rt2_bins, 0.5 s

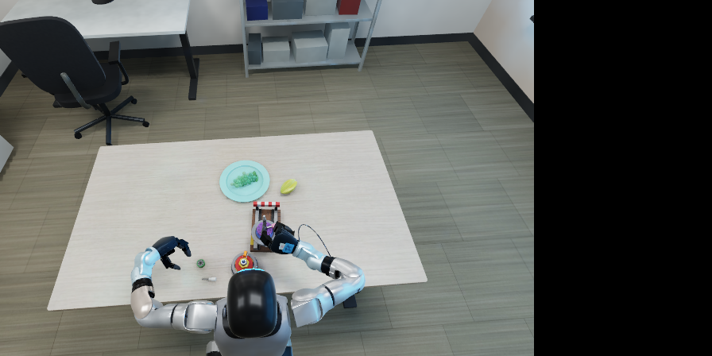R 311 -83 188, 61 25 -75, -5 96 28, 75, tips -58 37 111, -58 126 119, -62 49 36. L 236 264 133, -38 -48 -79, 83 -55 -7, 45, tips 4 54 125, 4 108 132, 42 42 54. Camera -154 -32 1215, 56 -3 -83, -7 -100 -1

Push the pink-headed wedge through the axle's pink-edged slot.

0 134 131 120 128 128 128 48 128 128 128 128 128 128 128 128 128 128 128 128 128 128 128 117 128 128 128 128 128 128 128 128 128
